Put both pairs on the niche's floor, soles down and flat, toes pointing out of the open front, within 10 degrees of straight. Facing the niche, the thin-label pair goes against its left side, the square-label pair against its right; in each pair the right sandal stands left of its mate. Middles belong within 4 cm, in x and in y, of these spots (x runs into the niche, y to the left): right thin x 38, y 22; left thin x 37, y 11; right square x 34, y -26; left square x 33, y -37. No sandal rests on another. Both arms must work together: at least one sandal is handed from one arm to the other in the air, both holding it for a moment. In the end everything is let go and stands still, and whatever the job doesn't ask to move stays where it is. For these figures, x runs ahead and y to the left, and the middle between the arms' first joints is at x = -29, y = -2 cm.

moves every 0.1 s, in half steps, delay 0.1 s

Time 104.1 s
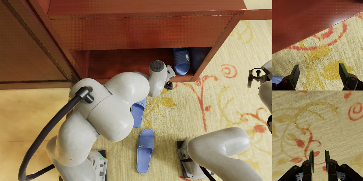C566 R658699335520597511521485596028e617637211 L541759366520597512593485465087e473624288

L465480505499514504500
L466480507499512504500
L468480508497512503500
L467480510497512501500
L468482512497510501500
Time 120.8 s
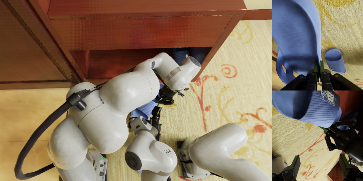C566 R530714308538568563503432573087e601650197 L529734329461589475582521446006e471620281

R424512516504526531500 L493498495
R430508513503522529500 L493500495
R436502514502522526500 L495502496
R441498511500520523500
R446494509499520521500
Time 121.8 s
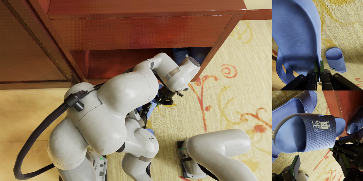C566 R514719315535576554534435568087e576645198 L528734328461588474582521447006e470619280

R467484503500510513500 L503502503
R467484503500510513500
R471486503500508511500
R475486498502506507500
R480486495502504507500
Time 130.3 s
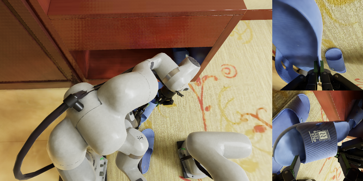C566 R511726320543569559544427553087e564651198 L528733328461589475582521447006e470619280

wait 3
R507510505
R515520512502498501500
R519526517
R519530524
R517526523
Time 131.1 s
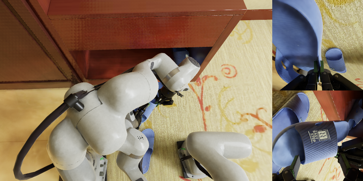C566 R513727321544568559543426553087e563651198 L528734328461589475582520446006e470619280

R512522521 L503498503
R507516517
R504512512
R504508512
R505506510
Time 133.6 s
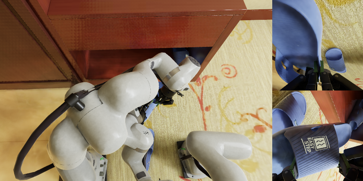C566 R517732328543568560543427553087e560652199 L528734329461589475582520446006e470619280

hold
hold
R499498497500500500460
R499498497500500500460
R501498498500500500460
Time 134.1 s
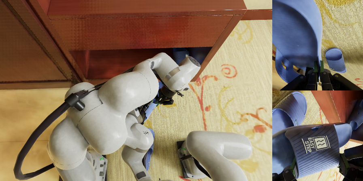C566 R517732327542568560543427553083e560651199 L528734329461589475582520446006e470619281

R500498500500500500460
R500498500500500500460
R502498501500500500460
hold
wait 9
L500500500500500500521
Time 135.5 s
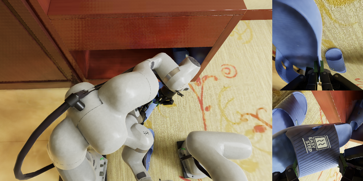C566 R517732327542568560543427553080e560651199 L528734329461589475582520446006e470619281

L500500500500500500521
L500500500500500500521
L500500500500500500512
R494498498
R494500498
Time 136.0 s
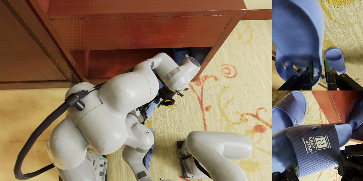C566 R517732327542568559543427553080e560651199 L528734329461589475582520446027e470619280

R494500498
R494500498
R496500501
R496500501
R496500501
R496500501 L505486504
L513472507
L524446515
L533422520
L512398532512496491500
L488384540522492480500
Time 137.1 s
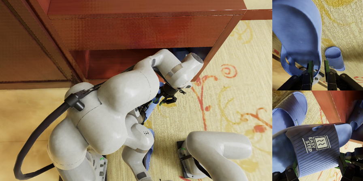C566 R517732327542568560543427553080e561651199 L531727331462589475582520447027e469618279

L441382541530486475500
L404384538536480470500
L387408526535476474500
L385432513529476476500
L394450505526478480500
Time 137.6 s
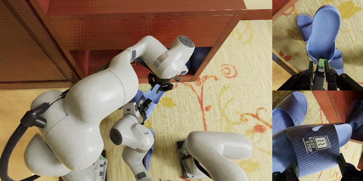C566 R517732327542568560543427553080e561651199 L522706340478597489589516457027e454609269

L428474500520484486500
L432480501518484485500
L430480507518482485500
L419474512520478484500
L431476510517482487500
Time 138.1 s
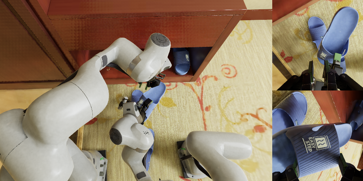C566 R517732327542568560543427553080e560651199 L507700342488599499594511468027e438604256

L426476506516480484500
L423478503516478484500
L411478505517474483500
L429484503515478486500
L423486501513478486500
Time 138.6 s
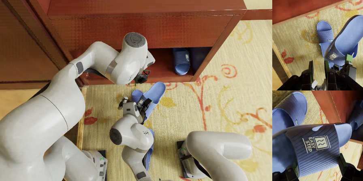C566 R517732327542568560543427553080e560651199 L493695345496600506598505481027e428604245

L420490498513474486500
L411492501513472486500
L429494498511476487500
L425496495510476489500
L422498492508472488500
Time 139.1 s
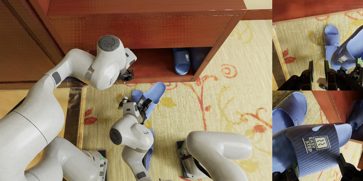C566 R517732327542568560543427553080e560651199 L479694346502599512600499495027e420607234

L412502492509468486500
L430500495508474488500
L425504491508474488500
L424504488506472489500
L414508487506468489500
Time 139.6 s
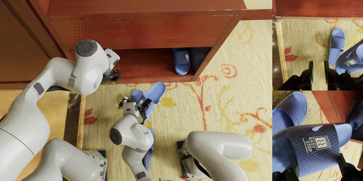C566 R517732327542568560543427553080e560651199 L464695345505599515599493511027e416610225

L430504488505474491500
L429506486505472491500
L426506482505470491500
L416510479503466491500
L434506483505474493500
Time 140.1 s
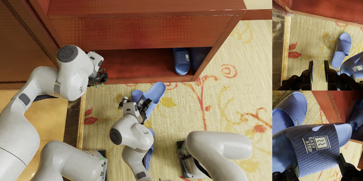C566 R517732327542568560543427553080e560651199 L450697343506598517596489527027e415613217

L431506480505472493500
L428506477502470494500
L416506473502466494500
L432504476502474494500
L430502469501472496500
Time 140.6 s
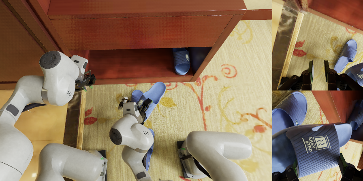C566 R517732327542568560543427553080e560651199 L436700339506598518589487543027e417617210

L427502466499470496500
L418504461498466495500
L435502467499472496500
L432500465499472497500
L430500463499470497500
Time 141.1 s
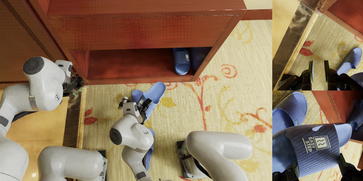C566 R517732327542568560543427553080e560651199 L422701335504598517580486558027e421619205

L419500459498466499500
L436498465499472497500
L438496466501474498500
L444494468501474498500
L445494470501474498500
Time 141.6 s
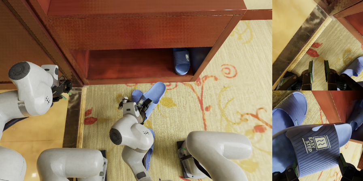C566 R517732327542568560543427553080e560651199 L409702330501599516570488571027e427621202

L449494471501476498500
L455494476503480499500
L465492479502484501500
L472492484502486501500
L477492486503488499500
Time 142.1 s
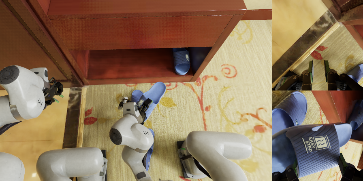C566 R517732327542568560543427553080e560651199 L400702326499599516561488578027e430621200

L479492486503488499500e494516481
L479490486503490499500
L481490489503490499500
L484488490503490499500
L488488492503492499500
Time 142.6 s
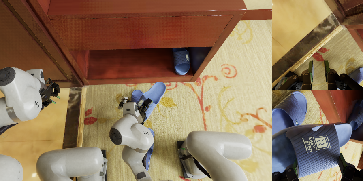C566 R517732327542568560543427553080e560651199 L396703325498599516557488581027e431622200

L492488493503494499500
L494488494
L496488494
L496490494
L498490495
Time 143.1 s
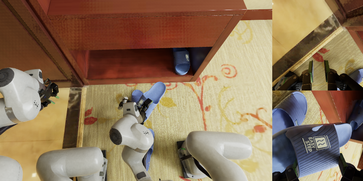C566 R517732327542568560543427553080e560651199 L395702324497599517556488582027e431622199

L499492496
L503494499
hold
hold
L503502503
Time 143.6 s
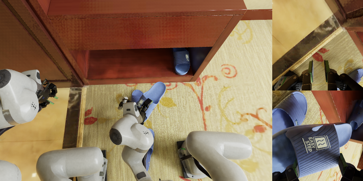C566 R517732327542568560543427553080e560651199 L395701323498598518554486583027e431624197

L503502503
L503502503
L501502503
hold
hold
hold
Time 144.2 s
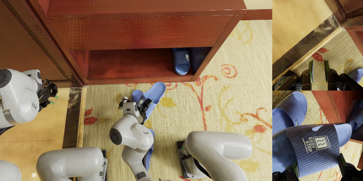C566 R517732327542568560543427553080e560651199 L395701324498598518555486583027e431624197

hold
R505488527504496495490
R509478554506492489490
R505474582509484486490
R498474603508476484490
R495476611507472481490
R495484611504468482490
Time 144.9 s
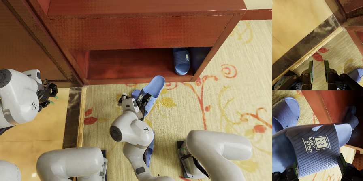C566 R516728336542563566535422552080e555652201 L395701323498598518555486583027e431624197

R493490610502464484490
R493494599499464485490
R502502598492460487490
R507510596487458489490
R508516573484464492490
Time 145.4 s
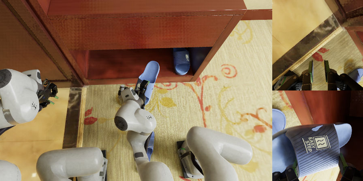C566 R515725356533557575515418555080e543652208 L395701323498598518555486583027e431624197

R518526570476464496490
R522532569471460498490
R520530552473466503490
R531532556470468507490
R539530558467466510490
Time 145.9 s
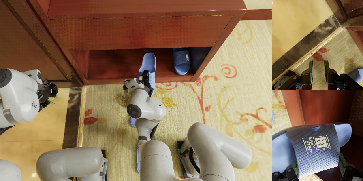C566 R518726370521560577496422562080e535641223 L395701323498599517555487583027e431623198

R535526552471468509490
R544526556472472513490
R548524557473474516490
R551520560477474517490
R537514545481480517490
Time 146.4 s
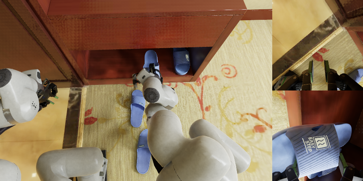C566 R527730382510570571484431571080e536624247 L395701324498598517555487583027e431623198

R539510547487488519490
R538506549491492520490
R544500562495494520490
R528496552498496516490
R529492561502500518490
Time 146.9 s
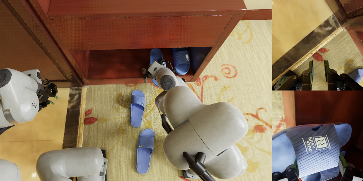C566 R539733390503576565483436575080e544615269 L395701324498598517555487583027e431623198

R529488567506504519490
R527488567506506519490
R530486578508510520490
R523482580510510520490
R510478569510508520490
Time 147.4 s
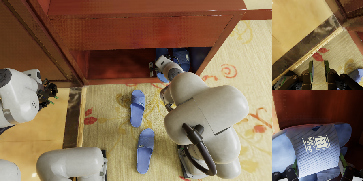C566 R548735400504576565489436576080e546615282 L395701324498598517555487583027e431623198

R498476565509508522490
R490476560509508522490
R483474554510506520490
R483476549509504518490
R483478543507502515490
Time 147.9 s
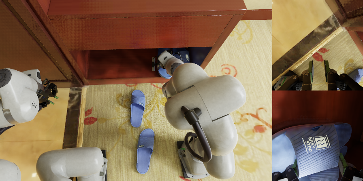C566 R551737408503576565495435576080e548617291 L395701324498598517555487583027e431623198

R485478537505502515490
R484480535505502515490
R482482534504502512490
R481480531504502512490
R479480529504504512490
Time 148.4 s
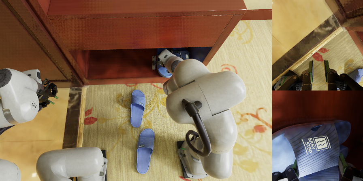C566 R551739411502577564495436577080e549617295 L395701324498598517555487583027e431623198

R481482525504502512490
R483484524502502511490
R484486522503502510490
R483486517503502510490
R482486515503502510490
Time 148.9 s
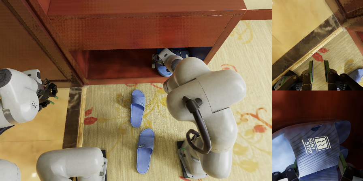C566 R551739412501577564497436577080e550618297 L395701324498598517555487583027e431623198

R482486515503502510490
R482486515503502510490
R482484515503502510490
R484484516503502510490
R484484516504502508490
R484484516504502508490
R484484516504502508490
R484484516504502508490
R484484516504502508490
R485484514504500508490
R489486513502500507490
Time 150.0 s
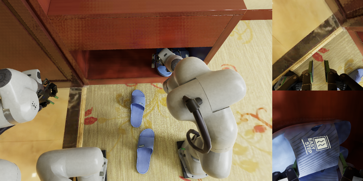C566 R550740413501577564498436577079e550618297 L395701324498598517555487583027e431623198

R494484511502500505490
R502484507
R503486503
R503490499
R501490496
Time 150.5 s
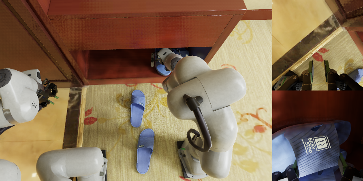C566 R549739415500577564499436577079e550618298 L395701324498598517555487583027e431623198

R501492496
R501496496
R504498495
R505502493
R502504494
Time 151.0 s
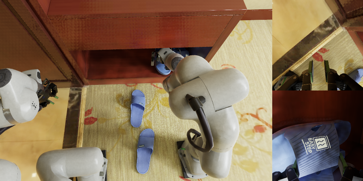C566 R549737415499576565500435576079e552617298 L395701324498598517555487583027e431623198

R499502496
hold
hold
hold
hold
